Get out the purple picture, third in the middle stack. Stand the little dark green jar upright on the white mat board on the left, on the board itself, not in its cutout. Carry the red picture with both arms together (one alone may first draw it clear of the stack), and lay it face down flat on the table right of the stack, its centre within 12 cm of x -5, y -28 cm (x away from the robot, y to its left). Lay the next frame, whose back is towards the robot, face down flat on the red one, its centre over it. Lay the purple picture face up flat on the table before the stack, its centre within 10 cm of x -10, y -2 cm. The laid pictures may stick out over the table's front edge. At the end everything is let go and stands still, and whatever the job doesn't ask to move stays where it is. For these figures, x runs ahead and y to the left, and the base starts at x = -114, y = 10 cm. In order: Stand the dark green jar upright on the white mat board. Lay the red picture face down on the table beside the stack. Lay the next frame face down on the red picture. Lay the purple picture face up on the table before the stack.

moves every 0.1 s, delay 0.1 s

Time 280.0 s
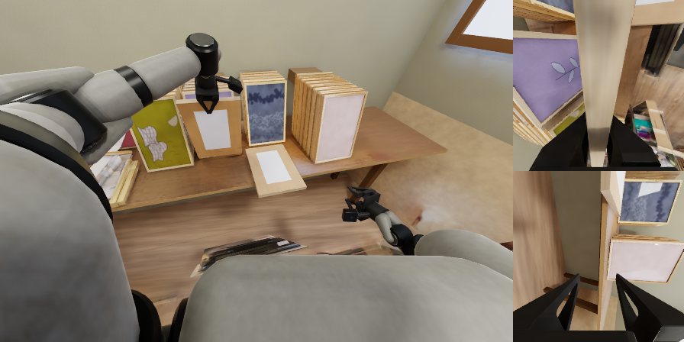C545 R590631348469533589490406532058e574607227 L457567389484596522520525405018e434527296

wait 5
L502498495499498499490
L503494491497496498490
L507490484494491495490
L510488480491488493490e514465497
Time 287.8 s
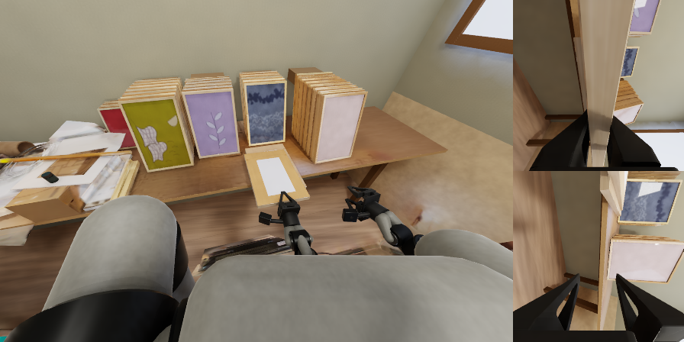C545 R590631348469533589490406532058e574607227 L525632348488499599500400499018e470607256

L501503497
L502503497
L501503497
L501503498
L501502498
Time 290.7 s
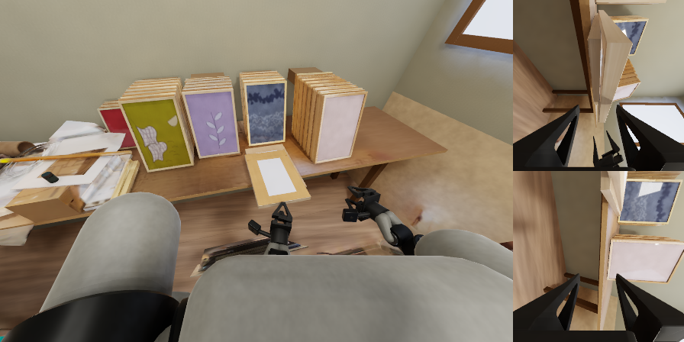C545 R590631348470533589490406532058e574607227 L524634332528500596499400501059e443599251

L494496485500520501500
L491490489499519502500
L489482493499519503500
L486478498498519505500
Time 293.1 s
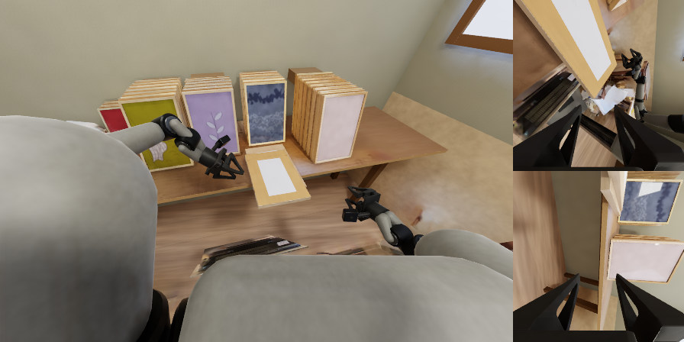C545 R590631348470533589490406532058e574607227 L482604349574567492561428468051e420542284

L484484522508513515495
L485483523509511514495
L485483524509511514500
L485485523509511515500e517469511
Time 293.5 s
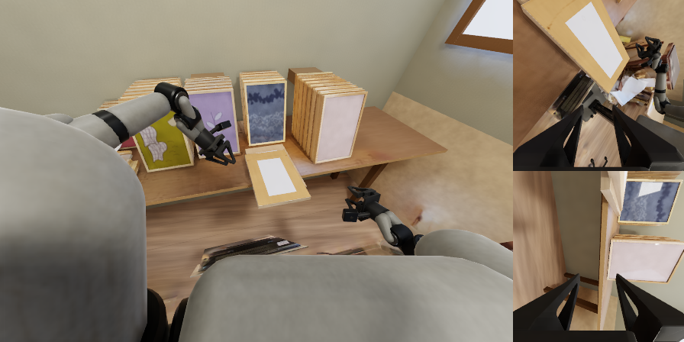C545 R590631348470533589490406532058e574607227 L475598358558581490567446449044e425536290

L487485524510511515500e517470509
L488481527512511514495
L487481528513510514495
L488485526513510514495
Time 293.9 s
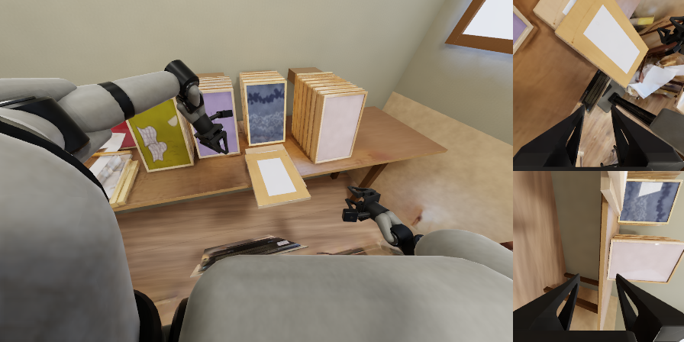C545 R590631348470533589490406532058e574607227 L468592368538592496568469433039e430527293

L489487526512510514500
L489487527512510513500
L489485528513510513500
L489484529514510513500
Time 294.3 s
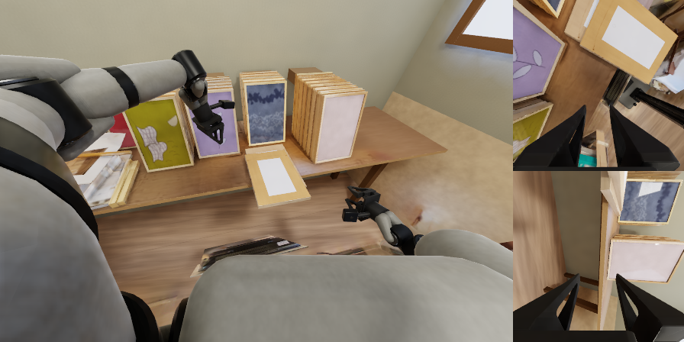C545 R590631348470533589490406532058e574607227 L463588378521597508561493421037e433522294

L489486529514509513500
L489486530515509513500
L490485530515509512500
L490484531515510512500
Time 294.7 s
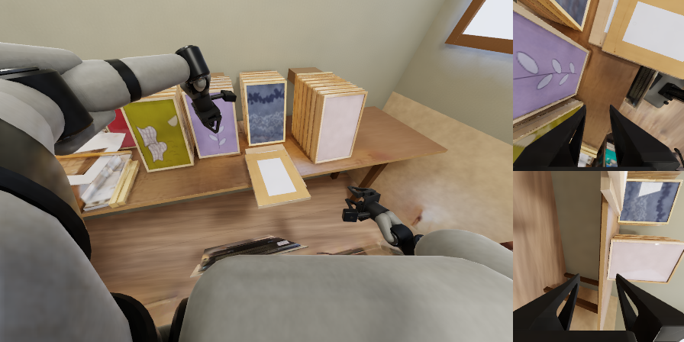C545 R590631348470533589490406532058e574607227 L459583388509597523552515416037e435520294

L489484531515510512500
L489483532515509511500
L490483533515509510500
L495489522510506506500
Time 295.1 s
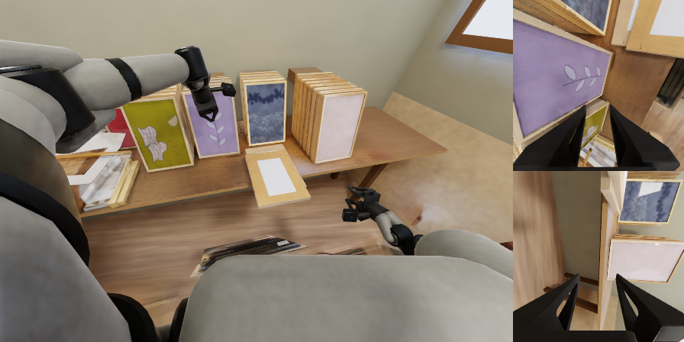C545 R590631348470533589490406532058e574607227 L454576402498590544534542416037e436520295

L496488521509505505500
L495482529511507506500
L494483527511506506500
L494482529510505505500
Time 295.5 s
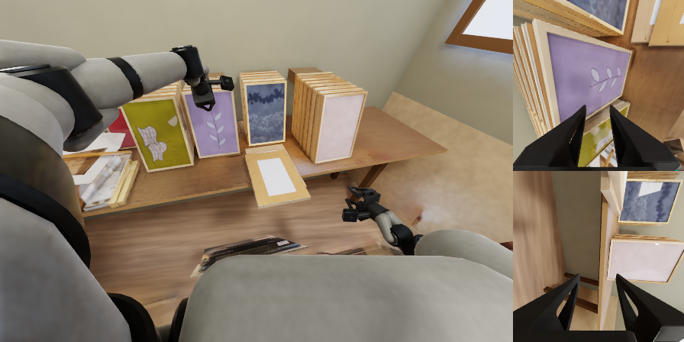C545 R590631348470533589490406532058e574607227 L451569411495583556524556420037e438521297

L494478537510507505500
L495479532508505504500
L501486521505503502500
L506494511
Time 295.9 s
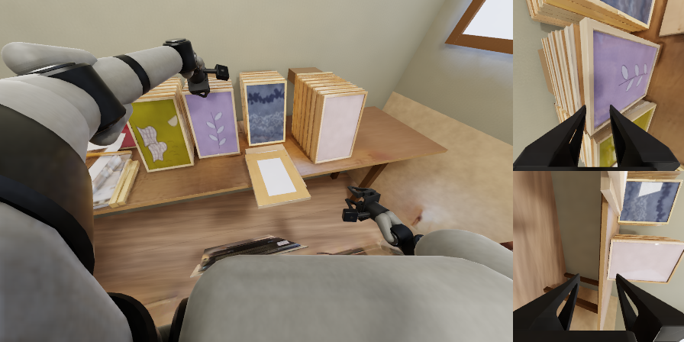C545 R590631348469533589490406532058e574607227 L447562422494576565516565426037e443521300

L506497505
L502500501
hold
hold
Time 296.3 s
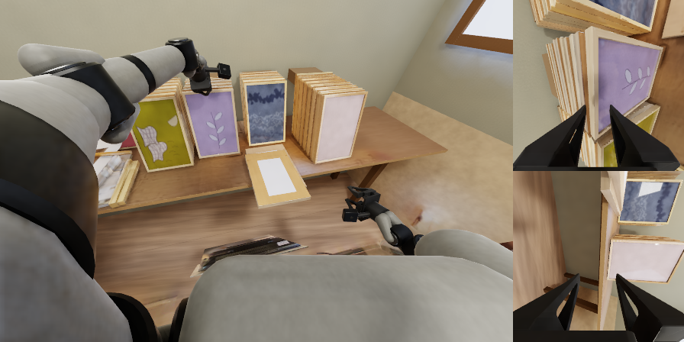C545 R590631348470533589490406532058e574607227 L448561423495575565515565426037e445522302

L501502504
L501505507
L503513509499499500500
L504521510
L506525507
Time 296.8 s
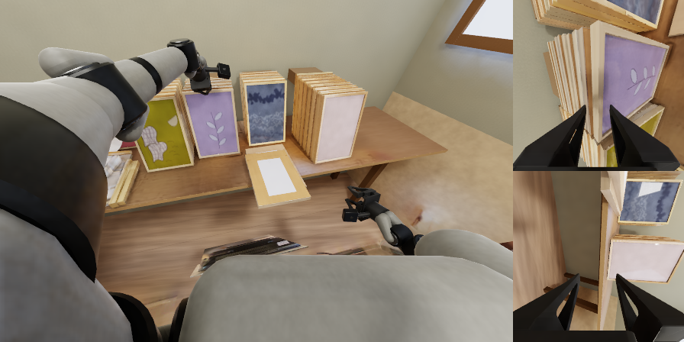C545 R590631348470533589490406532058e574607227 L448564427493575566516566426037e448523304

L506525503
L502520501
L500516501
L500514495
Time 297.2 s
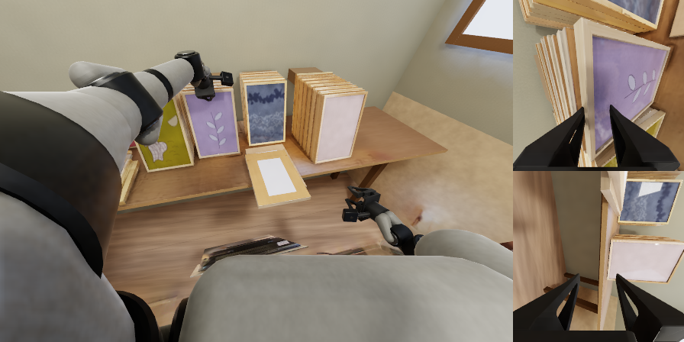C545 R590631348470533589490406532058e574607227 L449569428494575566516566427037e450526305

L501513490
L503512480
L502511473
L505512465497499500500
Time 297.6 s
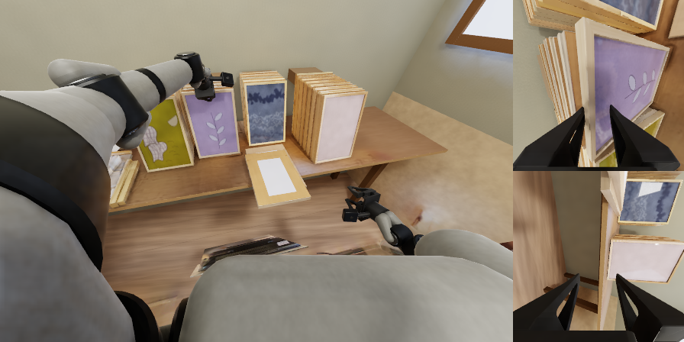C545 R590631348470533589490406532058e574607227 L450568423494573568516568428037e444524301

L504514461497499500500
L504516458496499500500
L504518458496499500500
L501520470495499500500
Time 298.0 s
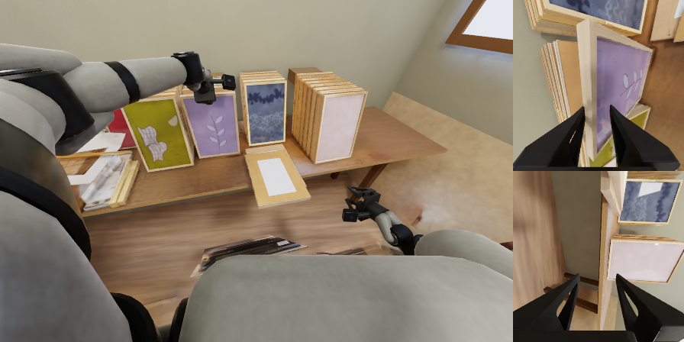C545 R590631348470533589490406532058e574607227 L454566410493572569515569429037e434520293

L501514474495499499500
L504508472495499499500
L502502477496499500500
L499496488
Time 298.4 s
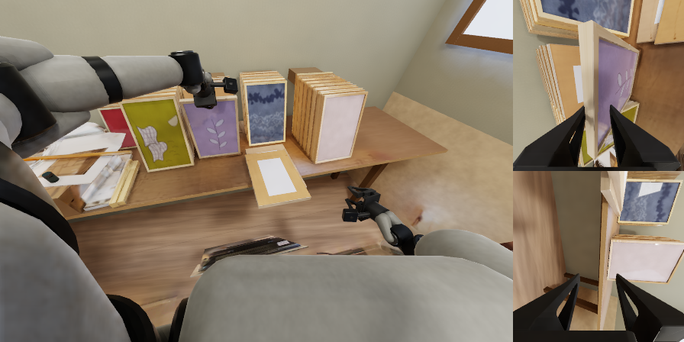C545 R590631348470533589490406532058e574607227 L456566402494574567516567427037e430517288

L497496494498499500535e496500496
L497500496499499500535e496503498
L498500499500500500522
L498504498
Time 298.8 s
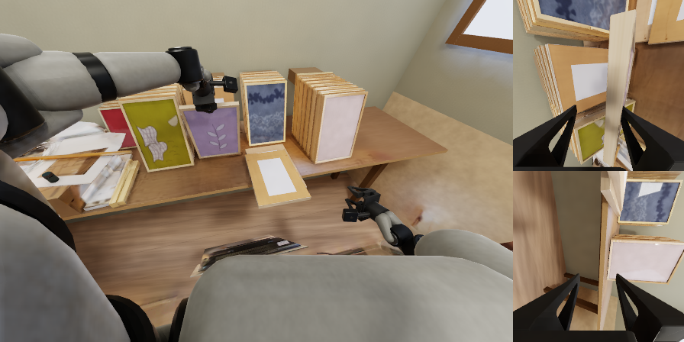C545 R590631348470533589490406532058e574607227 L456565400494576565516565426071e429516287

L497503499
L498502499
L498502499
L499502499498499500494
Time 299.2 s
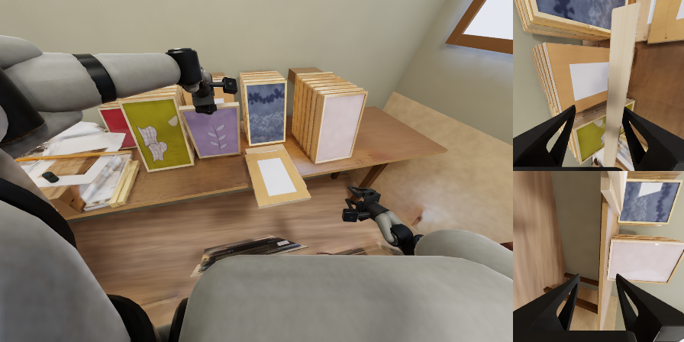C545 R590631348470533589490406532058e574607227 L455566400494576565516565426071e429516287

L500503499495499500494
L501505498490499499489
L501507498485498499493
L503505499484499499489
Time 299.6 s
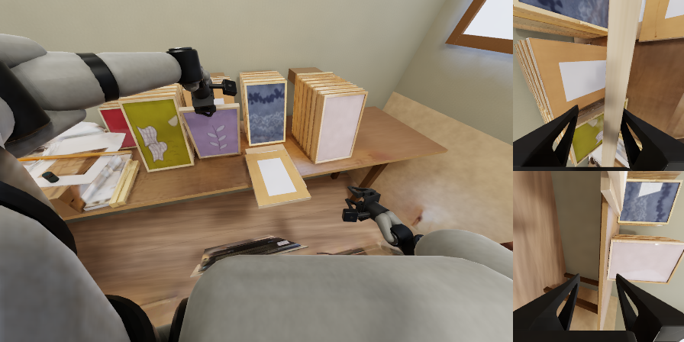C545 R590631348470533589490406532058e574607227 L454569398493585553519553417058e431516289

L506504499483500498493
L507505499484500498492
L506504500485500499500
L506503500489500499500
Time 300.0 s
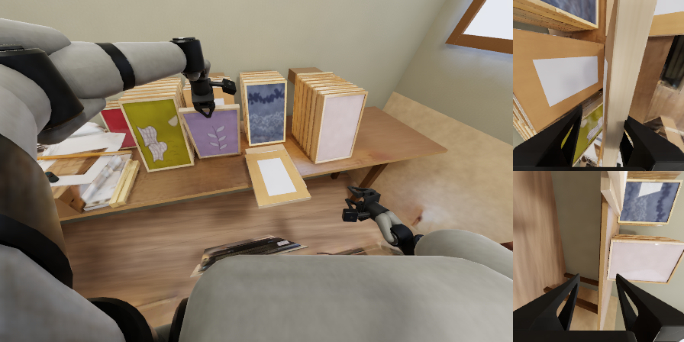C545 R590631348470533589490406532058e574607227 L454572397494595531520532407047e438515294

L507501500492500499500
L506499501496501499460
L505498502499501500460
L504497502501501500468
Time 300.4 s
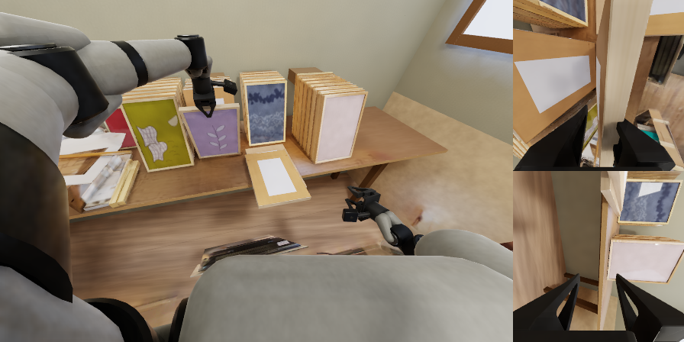C545 R590631348470533589490406532058e574607227 L455573397494597524521525405018e441516297

L503498501501501500483
L502498501500500500483
L501498501500500500483
L503495499
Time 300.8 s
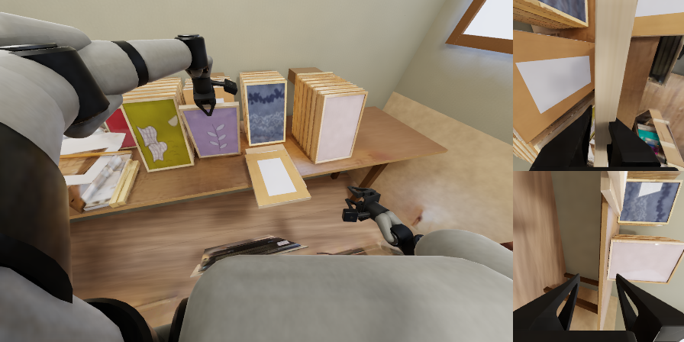C545 R590631348470533589490406532058e574607227 L455573397494597524521525405018e442515297

L504491497
L502483494
L503477492
L499476494
